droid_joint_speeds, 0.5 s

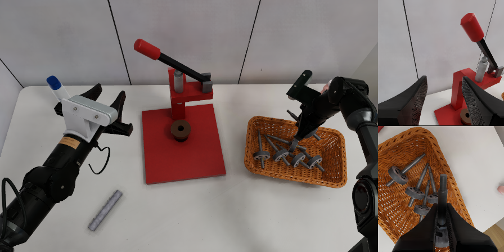R joints -7 107 -87 6 62 -60, 414 -326 169, 19 9 -98, 77 -63 9, 10. L joints -25 69 -49 -21 -8 20, 375 166 385, 93 -33 -13, -34 -94 1, 49. Camera 6 5 927, 47 -1 -88, -2 -100 0

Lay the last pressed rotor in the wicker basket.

[-0.01, 0.01, -0.02, -0.01, 0.04, 0.00, 1.00, 0.00, 0.00, 0.00, 0.00, 0.00, 0.00, 0.50]
